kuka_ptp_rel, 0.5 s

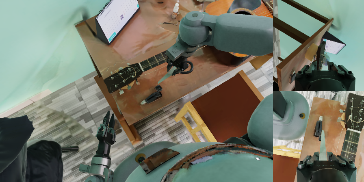R joints -14 23 -49 107 -1 -24 -65, 347 -273 137, -3 18 -98, 99 17 0, 23. L joints 97 -63 -3 -93 -125 15 21, 331 30 94, 77 -61 -17, 43 30 85, 31. Camera 99 43 1111, 25 -15 -96, -51 -86 0

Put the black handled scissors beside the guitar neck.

R: PTP_REL {A1 -4.97, A2 -1.35, A3 -2.40, A4 -2.44, A5 -1.31, A6 5.94, A7 6.73}
R: GRIP(0.0)
L: GRIP(30.9)
